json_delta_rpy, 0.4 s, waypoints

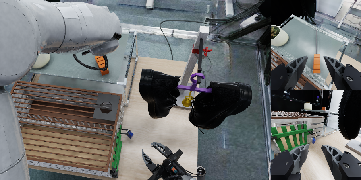R 273 10 101, 63 71 -30, 76 -65 5, 40. L 552 245 300, 45 28 -85, 52 -85 0, 47. Camera 86 33 928, 45 7 -89, 15 -99 0

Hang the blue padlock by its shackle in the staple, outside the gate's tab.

{"done": true}
